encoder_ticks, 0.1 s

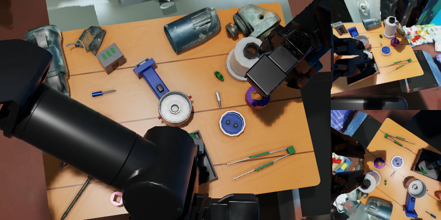R joints -101 -35 131 -90 -11 1 52, 463 -176 120, -4 3 -100, 68 73 0, 33. L joints -81 16 -114 -123 107 56 70, 274 -18 123, 46 -17 -87, -89 -8 -45, 7. Camera 192 28 1016, 19 1 -98, 7 -100 0
894,1651,3534,1028,1919,2063,2644,33,1124,2232,755,643,3262,2681,2847,7

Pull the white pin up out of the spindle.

894,1651,3534,1028,1919,2063,2644,34,1069,2284,821,655,3283,2717,2682,0
